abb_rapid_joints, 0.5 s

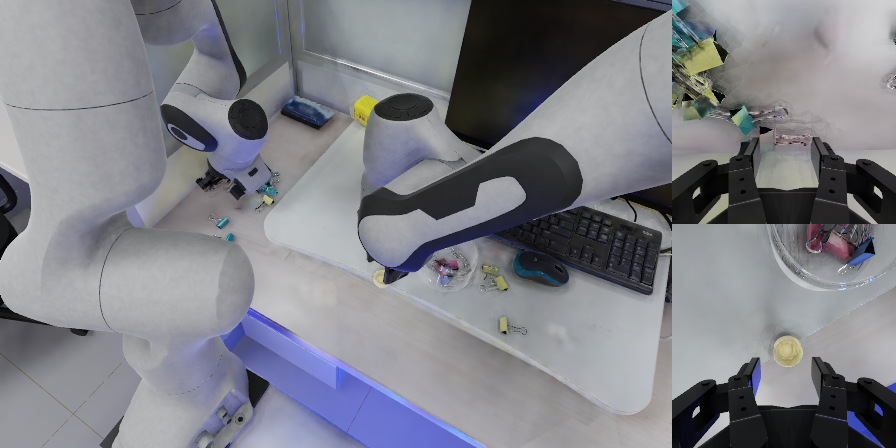R joints 14 20 40 -130 -22 144 57, 305 135 110, 0 0 -100, -53 -85 0, 46. L joints 23 19 11 -141 114 159 -25, 390 589 40, 18 56 -81, -98 18 -9, 43. Camera -112 -7 735, 56 31 -76, 48 -87 0
T_ROB_R: MoveAbsJ [13.9,20.1,40.1,-130.3,-21.9,143.8,57.3], vmax, fine, tool0;
T_ROB_R: g_MoveTo 45.8;
T_ROB_L: MoveAbsJ [22.9,19.5,10.8,-141.1,114.3,159.3,-25.0], vmax, fine, tool0;
T_ROB_L: g_MoveTo 43.2;

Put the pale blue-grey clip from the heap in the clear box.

T_ROB_R: g_MoveTo 45.7;
T_ROB_L: MoveAbsJ [21.9,13.6,10.6,-149.1,104.1,164.7,-11.2], vmax, fine, tool0;
T_ROB_L: g_MoveTo 3.4;
